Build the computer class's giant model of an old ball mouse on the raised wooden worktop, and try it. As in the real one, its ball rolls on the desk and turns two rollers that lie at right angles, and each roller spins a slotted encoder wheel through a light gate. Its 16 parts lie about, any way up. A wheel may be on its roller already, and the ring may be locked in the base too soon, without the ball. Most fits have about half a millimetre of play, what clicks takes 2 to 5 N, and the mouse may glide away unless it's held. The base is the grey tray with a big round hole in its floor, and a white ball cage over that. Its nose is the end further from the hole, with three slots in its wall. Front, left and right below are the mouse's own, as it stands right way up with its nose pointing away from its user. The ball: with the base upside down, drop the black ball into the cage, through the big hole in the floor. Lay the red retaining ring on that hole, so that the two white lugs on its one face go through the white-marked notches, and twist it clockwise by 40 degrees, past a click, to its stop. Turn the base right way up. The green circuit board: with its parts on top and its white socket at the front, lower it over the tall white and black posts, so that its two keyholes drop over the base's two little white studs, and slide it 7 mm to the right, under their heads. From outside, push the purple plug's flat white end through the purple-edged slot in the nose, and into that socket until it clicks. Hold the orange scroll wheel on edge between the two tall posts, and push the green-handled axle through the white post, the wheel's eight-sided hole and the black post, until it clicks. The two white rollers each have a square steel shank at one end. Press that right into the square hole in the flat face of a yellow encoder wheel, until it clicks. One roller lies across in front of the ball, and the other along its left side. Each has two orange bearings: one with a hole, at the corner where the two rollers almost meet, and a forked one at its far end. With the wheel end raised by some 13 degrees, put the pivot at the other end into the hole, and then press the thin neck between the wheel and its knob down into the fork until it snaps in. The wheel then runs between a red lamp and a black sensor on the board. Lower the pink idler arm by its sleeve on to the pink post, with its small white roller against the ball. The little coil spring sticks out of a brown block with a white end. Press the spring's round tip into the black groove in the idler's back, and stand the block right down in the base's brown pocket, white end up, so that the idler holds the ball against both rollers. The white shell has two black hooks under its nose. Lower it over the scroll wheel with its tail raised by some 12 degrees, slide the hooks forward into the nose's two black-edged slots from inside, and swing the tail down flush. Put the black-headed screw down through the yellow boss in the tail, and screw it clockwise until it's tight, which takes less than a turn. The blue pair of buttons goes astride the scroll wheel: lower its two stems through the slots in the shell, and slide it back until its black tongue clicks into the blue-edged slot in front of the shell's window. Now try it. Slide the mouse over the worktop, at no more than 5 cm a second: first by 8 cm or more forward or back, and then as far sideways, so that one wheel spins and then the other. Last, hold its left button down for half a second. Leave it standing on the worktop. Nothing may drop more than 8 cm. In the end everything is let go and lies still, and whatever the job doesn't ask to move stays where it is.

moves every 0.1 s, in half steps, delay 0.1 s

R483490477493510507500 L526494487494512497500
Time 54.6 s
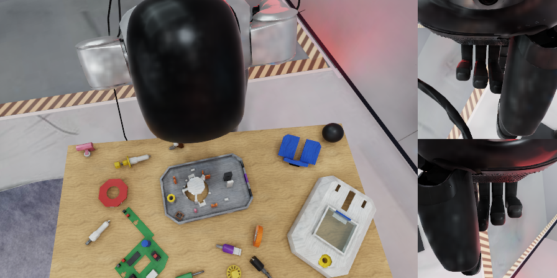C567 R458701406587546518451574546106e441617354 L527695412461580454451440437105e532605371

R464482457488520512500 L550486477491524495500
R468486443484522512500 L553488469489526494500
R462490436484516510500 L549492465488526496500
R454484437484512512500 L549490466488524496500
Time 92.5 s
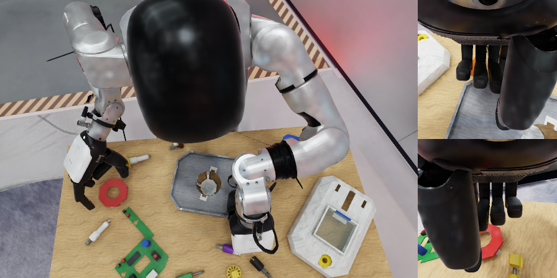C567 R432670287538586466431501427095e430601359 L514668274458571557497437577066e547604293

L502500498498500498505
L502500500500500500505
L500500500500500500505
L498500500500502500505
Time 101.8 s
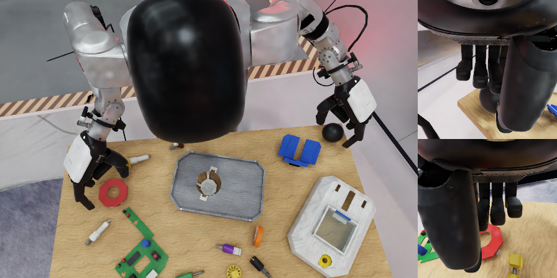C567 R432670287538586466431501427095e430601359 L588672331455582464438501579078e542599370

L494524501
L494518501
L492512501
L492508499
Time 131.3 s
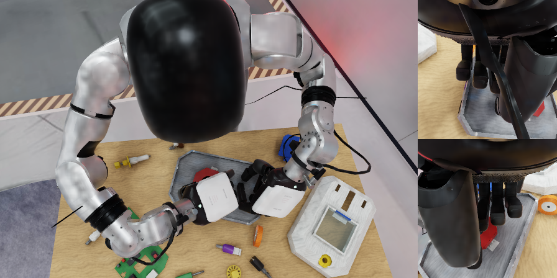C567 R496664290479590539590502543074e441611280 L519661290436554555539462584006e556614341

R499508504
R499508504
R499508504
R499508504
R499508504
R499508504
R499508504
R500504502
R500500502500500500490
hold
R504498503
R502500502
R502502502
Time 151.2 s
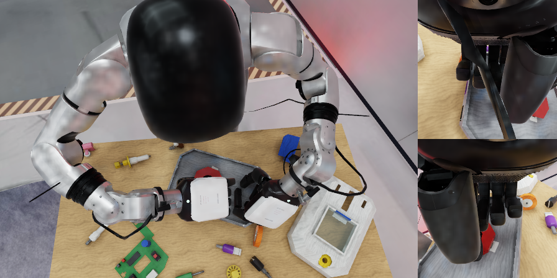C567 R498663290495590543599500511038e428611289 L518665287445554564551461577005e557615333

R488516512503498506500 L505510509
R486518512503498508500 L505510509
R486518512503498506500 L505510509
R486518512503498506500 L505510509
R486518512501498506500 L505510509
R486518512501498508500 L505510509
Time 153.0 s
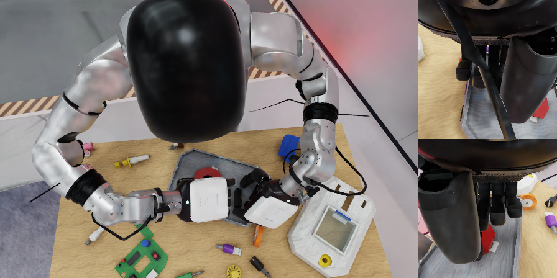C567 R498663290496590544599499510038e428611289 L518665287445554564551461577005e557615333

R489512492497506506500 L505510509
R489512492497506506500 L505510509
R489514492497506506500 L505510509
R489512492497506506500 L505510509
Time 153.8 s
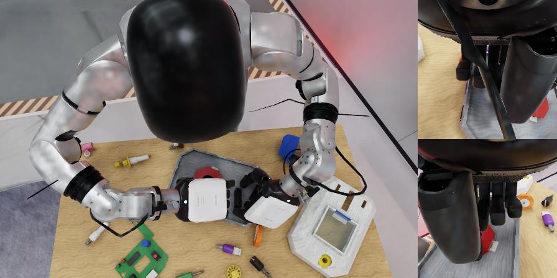C567 R498663289499590544600499505038e426611291 L518665287445554564551461577005e557615333

R490512501499510506500 L505510509
R490512501499508506500 L505510509
R490512501499504506500 L505510509
R490512503 L505510509
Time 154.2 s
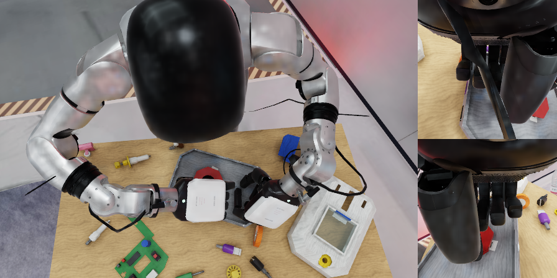C567 R498663289501590543600499500038e425611292 L518665287445554564551461577005e557615333

R490512503 L505510509
R490512503 L505510509
R490512503 L505510509
R490512503 L505510509
R490512503 L505510509
R490512503 L505510509
R490512503 L505510509
R490512503 L505510509
R490512503 L505510509
R490512503 L505510509
R494502501499500504500 L505510509
R500494500500500500500 L505510509
R497494504502510500516 L505510509
R497496508504520501516 L505510509
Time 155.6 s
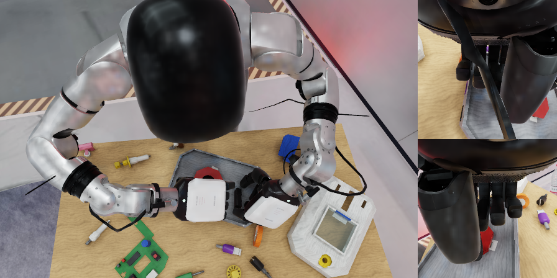C567 R498663289501590543600500499039e424611293 L518665287445554564551461577005e557615333

R499496510506528501524 L505510509
R501496508506530501519 L505510509
R499496508506530501527 L505510509
R499496508504528501521 L505510509
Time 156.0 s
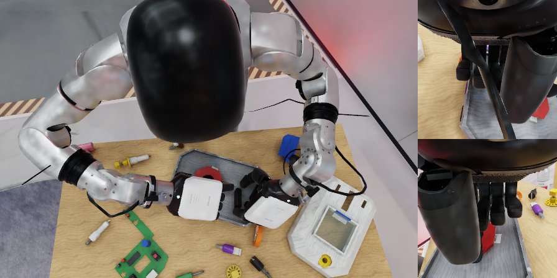C567 R497663290507588547598502483061e420610297 L518665287445554564551461577005e557615333

R499496508504528501527 L505510509
R501494506502528500521 L505510509
R502500502500520500514 L505510509
R502506498498510500506 L505510509
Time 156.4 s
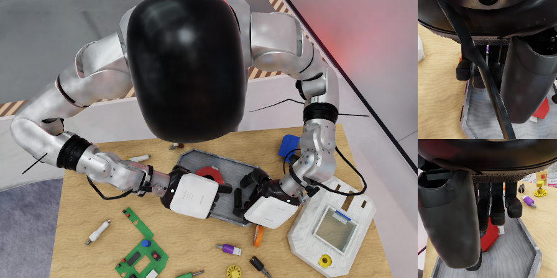C567 R496663292514586549594504466089e417608301 L518665287445554564551461577005e557615333

R502510498496502499505 L505510509
R502508502 L505510509
R499506506 L505510509
R501502508 L505510509
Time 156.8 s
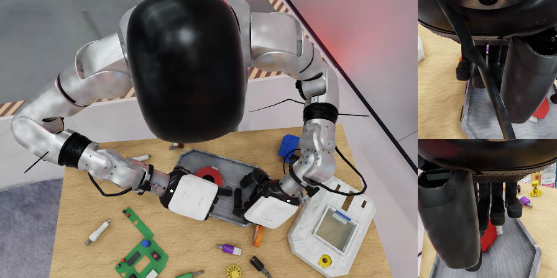C567 R496664291516586548593504462091e417609302 L518665287445554564551461577005e557615333

R501502508 L505510509504498499500
R501502508 L505510509
R501500510 L505510509
R501500508 L505510509504498499500
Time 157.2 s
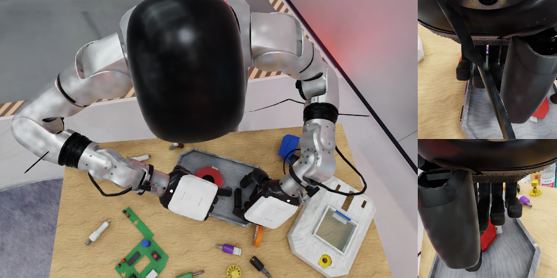C567 R496664291516586548593504462091e417609302 L518665287445554564551461577005e557615333

R501498506 L505510509506496499500
L505510509506496499500
L505510509506496499500
L505510509505498497500
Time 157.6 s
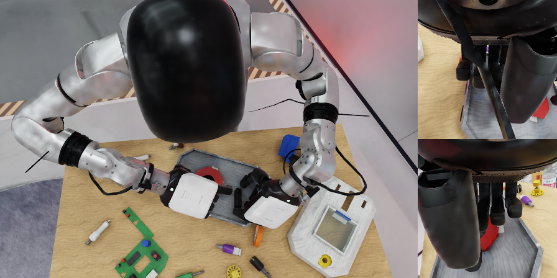C567 R496664292516586548593503463091e417609302 L518665287445554564551461577005e557615333

L505510509505498497500
L505510509504498499500
L505510509504498499500
L505510509504498499500
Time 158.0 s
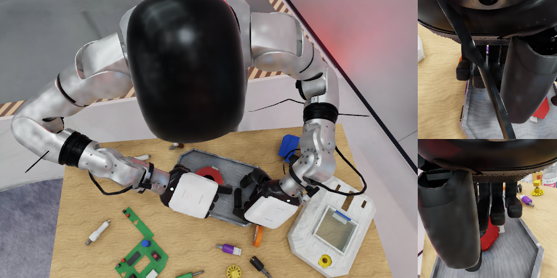C567 R496664292516586548593503463091e417609302 L518665287445554564551461577005e557615333

R500506500500502500496 L505510509506496499500
R502512500 L505510509506496499500
R502510500500502500488 L505510509506496499500
R500506498500502500489 L505510509506496499500
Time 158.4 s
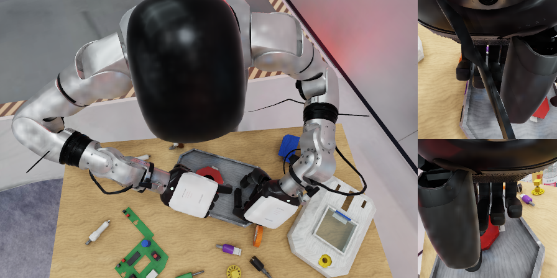C567 R496665293516586548593503463089e417609302 L518665287445554564551461577005e557615333

L505510509506496499500
L505510509504498499500
R501502496 L505510509504498499500
L505510509504498499500
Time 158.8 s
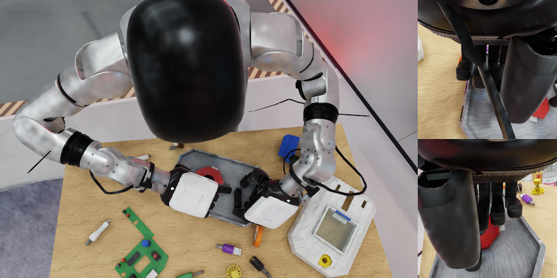C567 R496665293516586548593503463082e417609303 L518665287445554564551461577005e557615333

R500502498500500500490 L505510509506496499500
R500500498500500500490 L505510509506496497500
L505510509506496497500
L505510509505498497500
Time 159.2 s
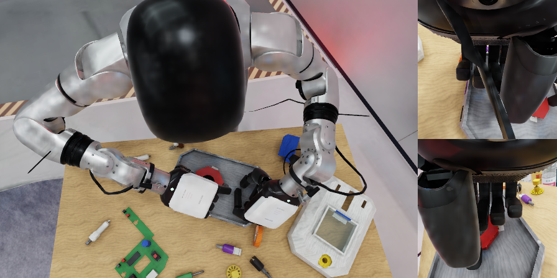C567 R496665292517586548593503462074e417609303 L518665287445554564551461577005e557615333

L505510509
L505510509
R500500500500500500489 L505510509
R500502500500500500489 L505510509
R500502500500500500490 L505510509
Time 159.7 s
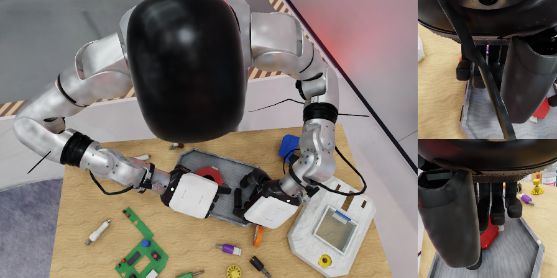C567 R496665292516586548593503463074e417609302 L518665287445554564551461577005e557615333

R500500500500500500490 L505510509
R500500500500500500490 L505510509
L505510509
L505510509
R498500500 L505510509
R498500498 L505510509
R499500496 L505510509
R497502495 L505510509
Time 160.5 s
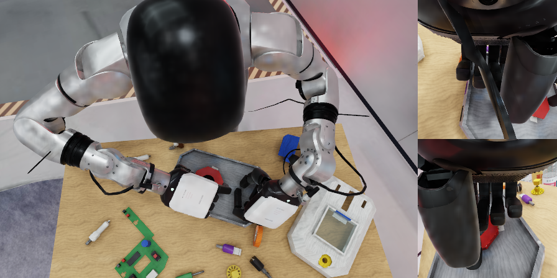C567 R496665292516586548593503463074e417609302 L518665287445554564551461577004e557615333

R497502494 L505510509
R497502494 L505510509
R497502494 L505510509
R497502494 L505510509
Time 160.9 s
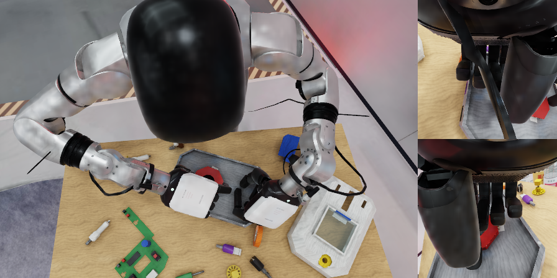C567 R496665292516586548593502464074e417609302 L518665287445554564551461577004e557615333

R497502494 L505510509
R497502494 L505510509
R497502494 L505510509
R497502495 L505510509
R497502495 L505510509
R499500496 L505510509
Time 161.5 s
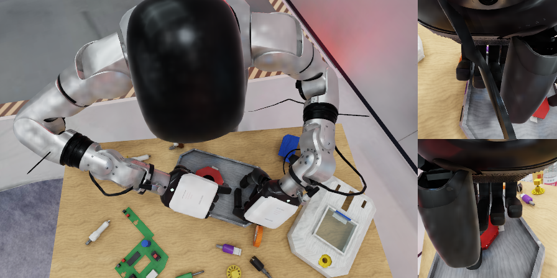C567 R496665292516586548593503463074e417609302 L518665287445554564551461577004e557615333

L505510509
L505510509
L505510509
L505510509
R500500500500504500490 L507512511506498497500
R498502502500508500490 L508512513506498497500
R500500502500514500490 L508514515506498497500
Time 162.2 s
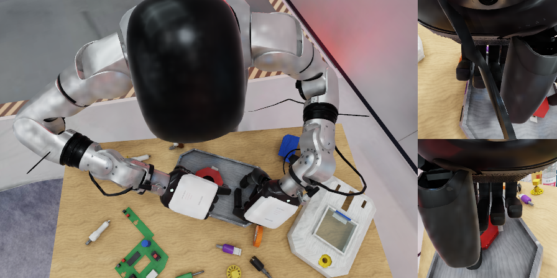C567 R496665292517586548592503462074e417609303 L518665287445554564551461577004e557615333

R500500502500516500490 L510514518507498495500
R500500502500518502490 L510514518507498495500
R498500502498520502490 L510514516507498495500
R498500502498524502490 L510514516507500495500
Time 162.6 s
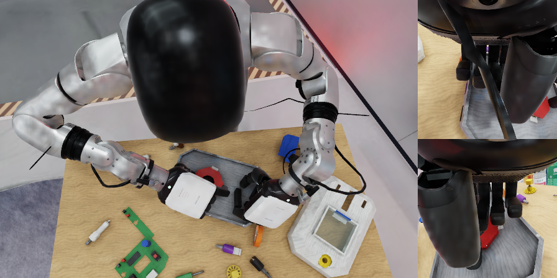C567 R496665292522586546588503453074e416609305 L518665287445554563550461577004e557615333

R500500500498526500490 L510514518509500495500
R500500502500530500490 L510514518509498495500
R500500502500532500490 L510514516509498495500
R500500502500522502490 L510514516509498495500
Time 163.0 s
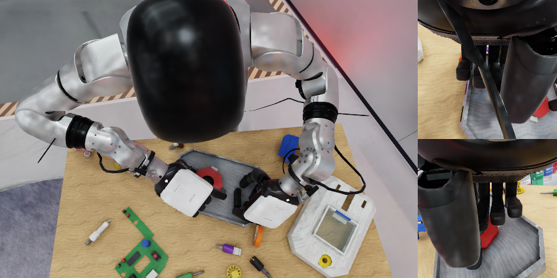C567 R496665292529586542579503439074e415611309 L517665287445554563551462577004e557615333

R500500502500510502490 L512514516509498495500
L512514516509498495500
L512514516509498495500
L512514516509498495500
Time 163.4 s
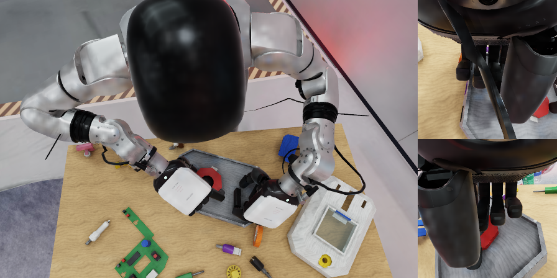C567 R496665292531586540575504433074e416612312 L517665287445554563551462577004e557615333

L512514516509498495500
L512514516509498495500
L512514516509498495500
L512514516509498495500
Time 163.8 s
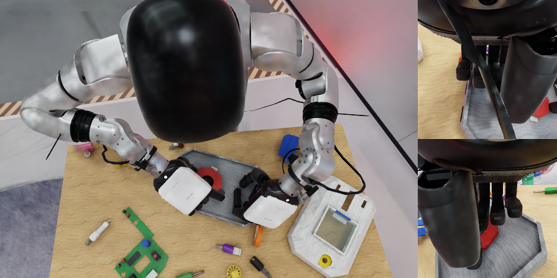C567 R496665292531586540574504433074e416612312 L517665287445554563551462577004e557615333

L512514516509498495500
L512514516509498495500
L512514516509498495500
L512514516509498495500
R502500502500510498490 L512514516509498495500
R502502502500522498490 L512514516509498495500
R502502502500532500490 L512514516509498495500
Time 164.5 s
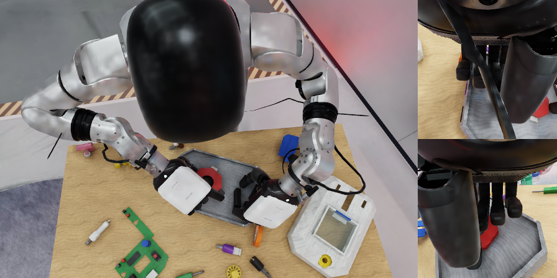C567 R496665292533586538572503431074e416613313 L517665287445554563551462577004e557615333

R500502502500534502490 L512514516509498495500
R498502502500530502490 L512514516509498495500
R498502502498524502490 L512514516509498495500
R500502502498522500490 L512514516509498495500
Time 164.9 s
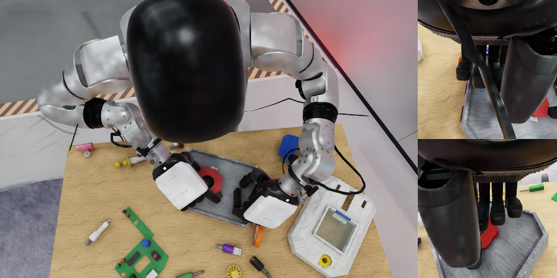C567 R496665292540586531557503418074e419618321 L517665287445554563551462577004e557615333

R500502502500522500490e524520548 L512514516509498495500
R501502504500520502490e525518550 L512514516509498495500
R500502502500520502490 L512514516509498495500
R500502502498518502490 L512514518509498495500
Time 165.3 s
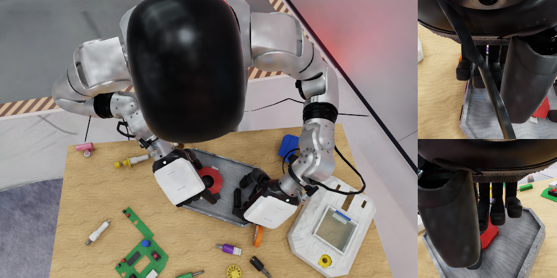C567 R496665292544586526546503411074e423621328 L517665287445555563551462577004e557615333

R500502500498518502490 L512514518509498495500
R498502498498518502490 L510514518509498495500
R498502498498518502490 L510512518509498495500
R496502497498518502490 L509512519509500495500
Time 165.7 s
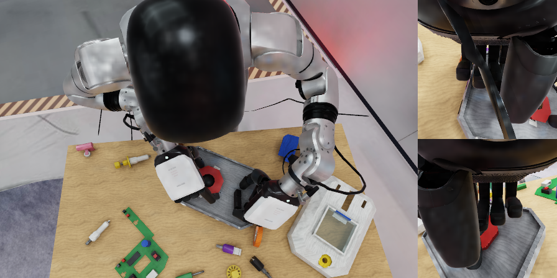C567 R497665293546586522537504407074e427623333 L517665286445555562550462578004e557615333

R497502495498516502490 L509514521509500495500
R495502495498510502490 L509512521510500497500
R495502495498506502490 L509512521510500497500
R495502495498498502490 L509512521510500497500
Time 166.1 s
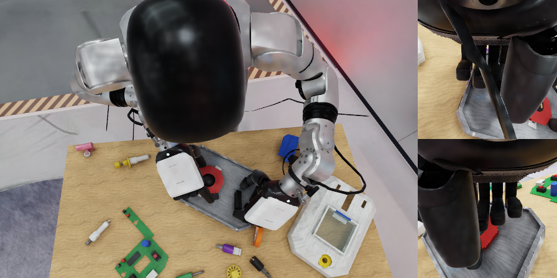C567 R497665293548586519531504405074e429624335 L518665286444556562550463578004e557615333

R495502495498490502490 L509512523511500495500
R495502495498482502490 L509512521511500495500
R494502497498480502490 L509512521511500495500
R498500500500486500490e483490490 L509512521508500497500
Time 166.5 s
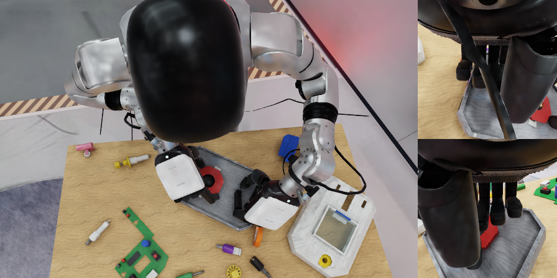C567 R497665293546586522538503408074e427623333 L518665286445555562550462578004e557615333

Re494494503 L509514521508500497500
L507512519508500497500
L508512517509500495500
L508512517509498495500
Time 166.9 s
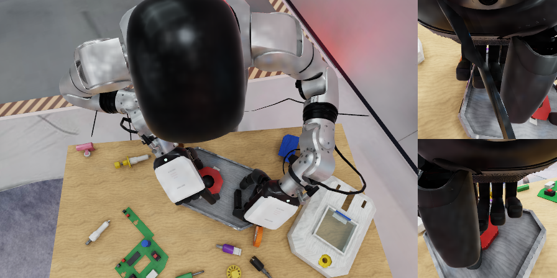C567 R497665292545586523542503409074e425622332 L518665286445555562550462578004e557615333

L509514519511498495500
L509512519508500497500
L509514519508500497500
L509512519508500497500
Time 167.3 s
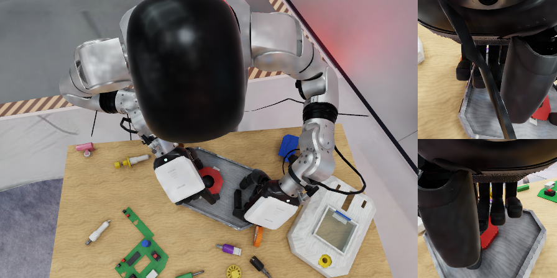C567 R497665292545586524542503409074e425622332 L518665286445555562550462578004e557615333

L510512518509498495500
L508512517509498495500
L508512517509498495500
L509512519508500497500
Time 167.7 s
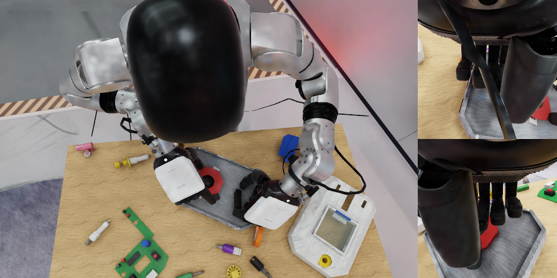C567 R497665292545586523542503409074e425622332 L518665286445555562550462578004e557615333

L509512519508500497500
L510512518508500497500
L508512517508498497500
L507512519508498497500
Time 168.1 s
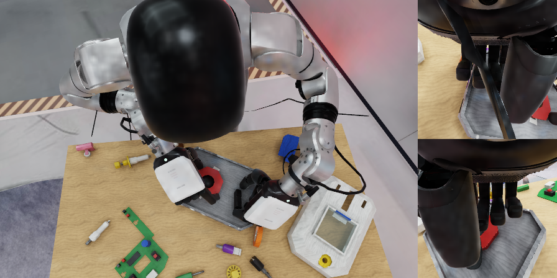C567 R497665292545586523542503409074e425622332 L518665286445555563550462578004e557615333

R500502500500504500490 L509512519509498495500
R500500500500508500490 L508512517508498497500
R500502500500512500490 L508512517508500497500
R500500500500512500490 L508512517508500497500
R500500498500510502490 L509512519509500495500
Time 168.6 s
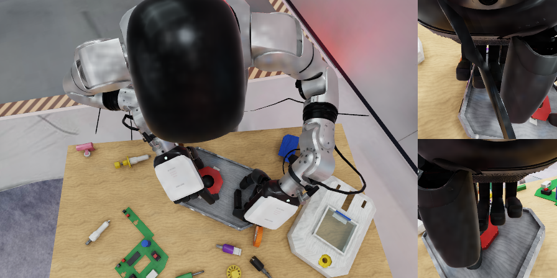C567 R497665292546586521538503407074e427623334 L518665286445555562550463578004e557615333

R498502498500510502490 L509512519511498495500
R498502498500506502490 L509512519511498495500
R496502497 L509514521511500495500
R497502495 L509514521509500495500
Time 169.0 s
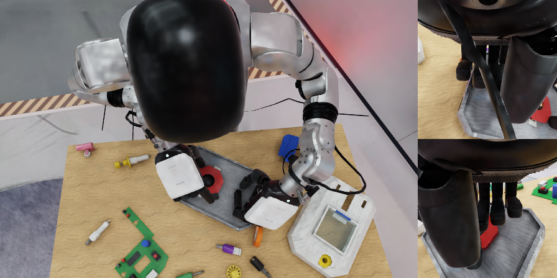C567 R497665293546586520534503406074e429623336 L518665286444555562550462578004e557615333

R497502495 L509514521509500495500
R497502495 L509512521509500495500
R496502497 L510512518508500497500
R498502498 L508512517508500497500
R498502498 L507512519508500497500
R496502497 L509512521511500495500
R496502497 L509512519511500495500
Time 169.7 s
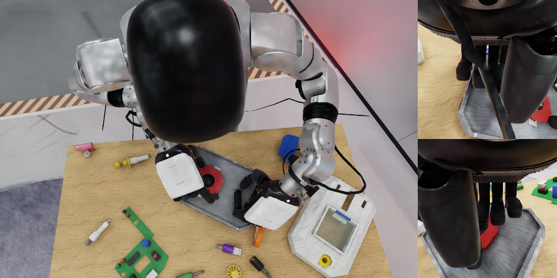C567 R497665293546586520534503406074e429623336 L518665286445556562550463578004e557615333

R496502497 L509512521511500495500
R498502498 L509514521511500495500
R499502496 L509514521508500497500
R498500498500502500509 L509514521508500497500
R498502500 L509512519508500497500
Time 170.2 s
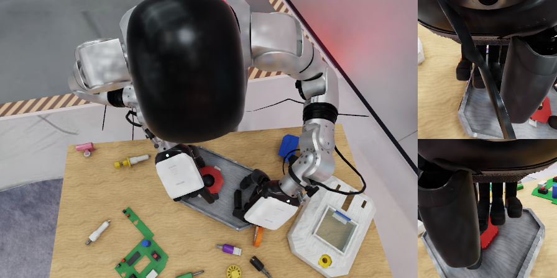C567 R497665293546586520534503406074e429623336 L518665286445555562550462578004e557615333

R498500500500500500514 L507512519508498497500
R498500500500500500508 L507512519511498495500
L508512517509498495500
L509512519511498495500
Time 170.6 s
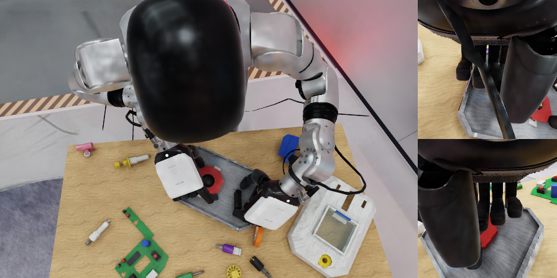C567 R497665293546586520533504406075e429623336 L518665286445555562550463578004e557615333

L509512521509500495500
R502498500500498500512 L509512519508500497500
R502498500500498500512 L509512519508500497500
R502498500500498500518 L507512519508500497500
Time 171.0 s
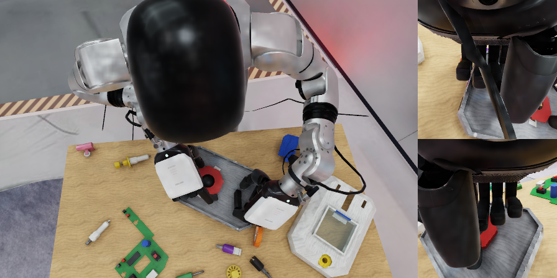C567 R496665293546586520533504406078e429623336 L518665286445555562550462578004e557615333

R504498501500498500516 L509512519508498497500
R506486503500498498510 L508512517508498497500
R506476503500498498505 L508512517508500497500
R497460494 L509512519511500495500
